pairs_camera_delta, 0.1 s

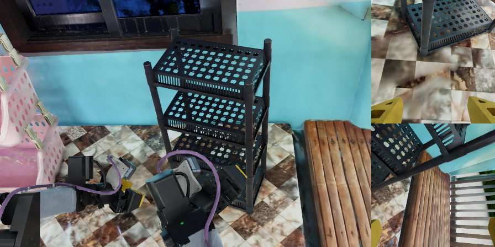R 85 138 852, 56 -29 77, 51 -61 -60, 93. L -143 189 1090, 71 5 70, 63 39 -67, 55. Camera 1060, -13 -67 -73

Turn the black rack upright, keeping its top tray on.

R: position x=-49 y=-37 z=+39 rotation rx=+4.8 ry=+8.0 rz=-15.7 | L: position x=+22 y=-6 z=+43 rotation rx=+13.3 ry=+10.9 rz=-0.8 grip=+1
